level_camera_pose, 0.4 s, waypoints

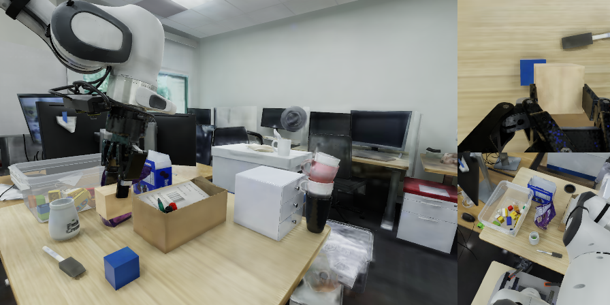R -225 166 431, -16 98 -12, -76 -4 64, 51. Camera 360, 1 19 98, 100 -3 0
R444541358484598488424496564051

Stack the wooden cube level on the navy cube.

R448557355487598484423500563010
